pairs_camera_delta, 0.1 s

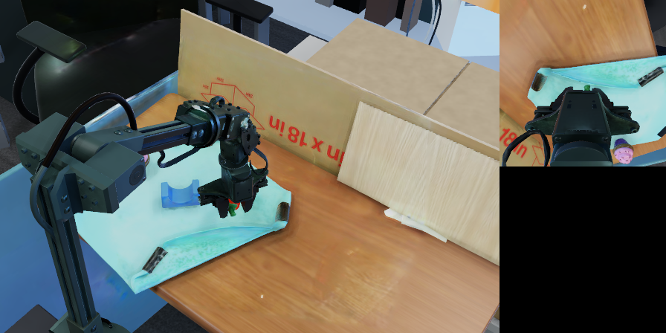R -23 55 872, 0 69 72, -92 27 -27, 24. Camera 732, 0 -70 -71

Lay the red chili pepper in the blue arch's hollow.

position x=-35 y=-12 z=+9 rotation rx=+0.4 ry=+1.7 rz=+1.1 grip=-10
